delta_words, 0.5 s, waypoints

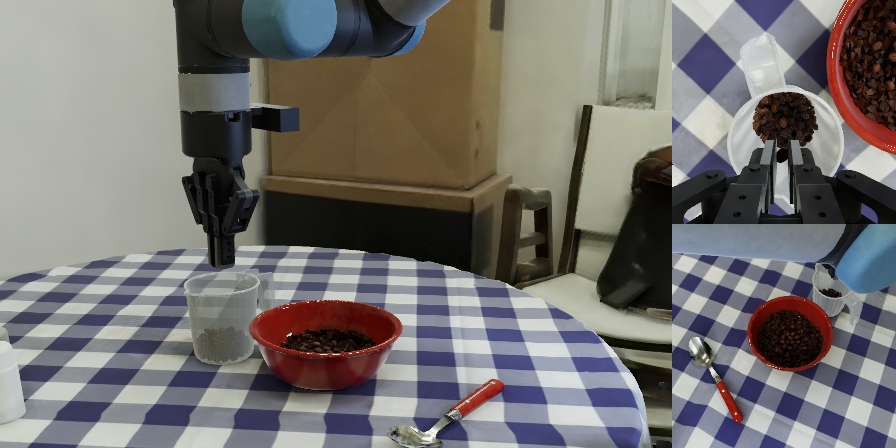R -128 228 823, 0 100 0, 62 0 -78, 8. Camera 351, 0 23 97, 100 0 0

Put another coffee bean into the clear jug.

R right 3 down 54 close 8
